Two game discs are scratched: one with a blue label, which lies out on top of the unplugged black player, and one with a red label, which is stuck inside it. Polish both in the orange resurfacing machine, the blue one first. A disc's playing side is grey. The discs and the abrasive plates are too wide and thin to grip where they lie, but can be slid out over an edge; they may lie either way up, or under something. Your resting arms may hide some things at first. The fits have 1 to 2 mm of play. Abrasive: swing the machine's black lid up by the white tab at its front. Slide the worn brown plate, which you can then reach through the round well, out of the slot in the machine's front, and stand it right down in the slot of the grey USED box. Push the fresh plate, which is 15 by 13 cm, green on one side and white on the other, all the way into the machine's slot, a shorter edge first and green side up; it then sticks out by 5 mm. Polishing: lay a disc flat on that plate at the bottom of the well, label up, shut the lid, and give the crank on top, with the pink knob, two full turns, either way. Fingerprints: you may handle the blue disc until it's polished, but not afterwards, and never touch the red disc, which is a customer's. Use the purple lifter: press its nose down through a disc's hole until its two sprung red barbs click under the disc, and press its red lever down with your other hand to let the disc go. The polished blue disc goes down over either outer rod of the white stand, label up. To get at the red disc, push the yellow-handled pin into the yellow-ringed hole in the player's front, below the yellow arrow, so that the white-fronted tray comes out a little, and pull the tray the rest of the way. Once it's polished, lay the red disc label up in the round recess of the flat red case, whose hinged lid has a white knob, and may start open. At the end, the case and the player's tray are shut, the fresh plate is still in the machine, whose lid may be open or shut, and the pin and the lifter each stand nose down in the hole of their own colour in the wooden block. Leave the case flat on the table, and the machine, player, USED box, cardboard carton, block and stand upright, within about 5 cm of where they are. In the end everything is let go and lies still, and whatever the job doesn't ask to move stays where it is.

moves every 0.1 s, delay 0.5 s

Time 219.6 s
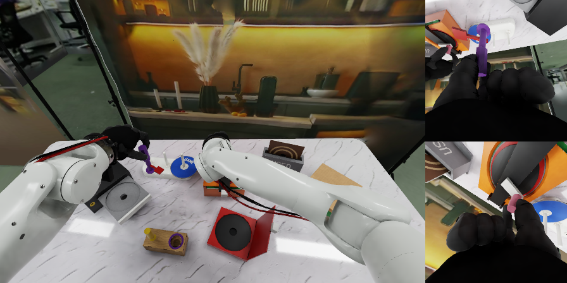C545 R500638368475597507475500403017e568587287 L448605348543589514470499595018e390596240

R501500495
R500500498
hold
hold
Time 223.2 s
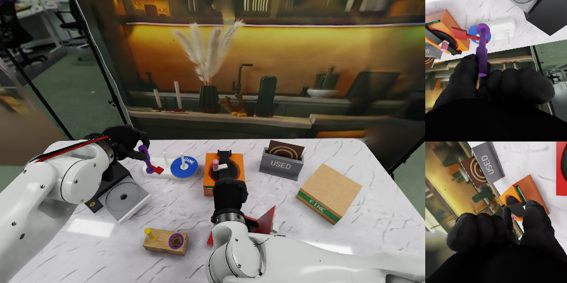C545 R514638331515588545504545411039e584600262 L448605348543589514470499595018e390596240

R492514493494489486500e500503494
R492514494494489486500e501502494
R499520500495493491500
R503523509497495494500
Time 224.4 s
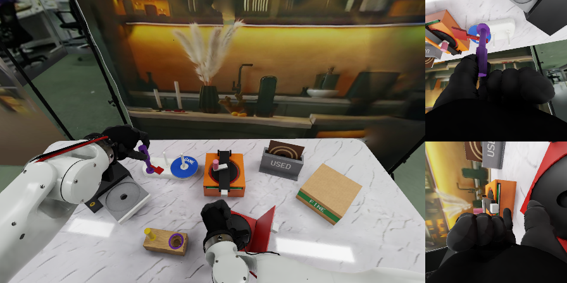C545 R511655330541580545546524414041e582603259 L448605348543589514470499595018e390596240

R501450512
R500449516
R501449522
R501451525
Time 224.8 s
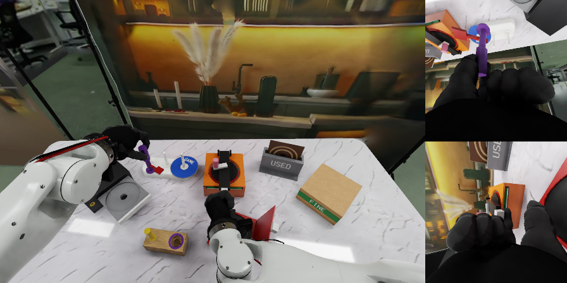C545 R513648333542579544546523414041e584601261 L448605348543589514470499595018e390596240

R502453530
R502455534
R502459539
R502463542
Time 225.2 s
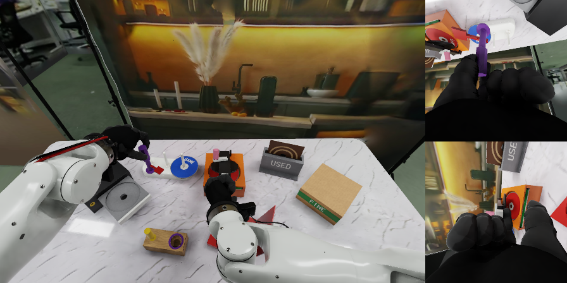C545 R513630338542580543546523414041e586597266 L448605348543589514470499595018e390596240

R503470540
R503476538
R503482531
R503485532
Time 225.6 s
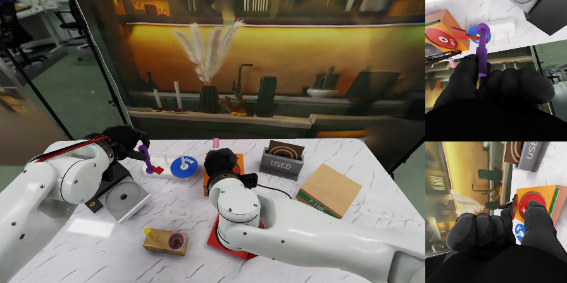C545 R514614350542580544546523414041e585592272 L448605348543589514470499595018e390596240

R503487535
R503489530
R503491528
R503493527
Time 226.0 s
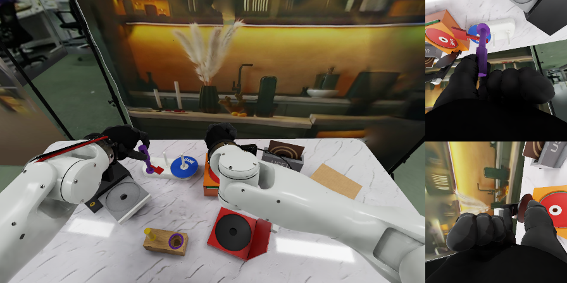C545 R514606364541579544546524414041e582588279 L448605348543589514470499595018e390596240

R502494519
R502495508
R501497503
R500498494
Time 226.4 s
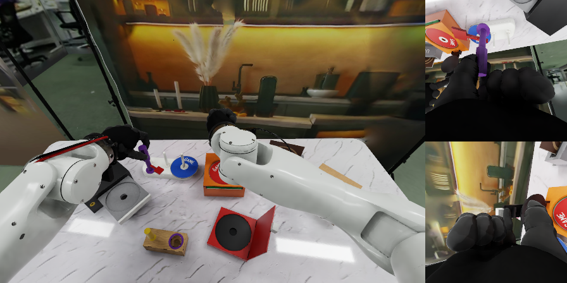C545 R515603376541579545546524414041e580586283 L448605348543589514470499595018e390596240

R500498489
R499500487
R500501489
R500501491
